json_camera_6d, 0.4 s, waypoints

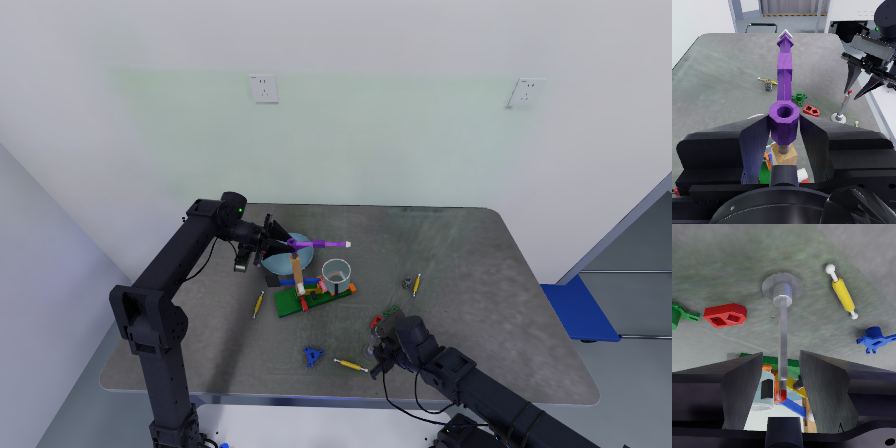R 115 323 735, -41 19 89, -77 45 -45, 28. L -119 58 736, 91 30 30, -1 71 -70, 24. Camera 849, 0 -70 -71
{"right": {"position": [0.115, 0.323, 0.735], "rotation": [0.489, 0.871, 0.038, -0.769, 0.451, -0.454], "gripper": 0.028}, "left": {"position": [-0.119, 0.058, 0.736], "rotation": [0.423, -0.631, -0.651, -0.010, 0.715, -0.699], "gripper": 0.024}}

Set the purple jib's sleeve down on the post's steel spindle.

{"right": {"position": [0.115, 0.323, 0.735], "rotation": [0.488, 0.872, 0.039, -0.769, 0.451, -0.453], "gripper": 0.029}, "left": {"position": [-0.119, 0.061, 0.740], "rotation": [0.422, -0.634, -0.648, -0.009, 0.712, -0.702], "gripper": 0.000}}
